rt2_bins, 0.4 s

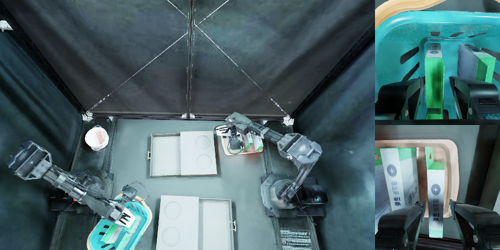R 296 -223 64, 1 -7 -100, -12 99 -7, 34. L -117 281 94, -1 -1 -100, -47 -88 2, 32. Camera -176 11 1138, 45 -1 -90, 2 -100 1

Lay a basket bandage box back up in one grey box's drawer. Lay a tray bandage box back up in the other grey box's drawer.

0 128 128 127 129 127 128 141 128 128 128 128 129 130 149
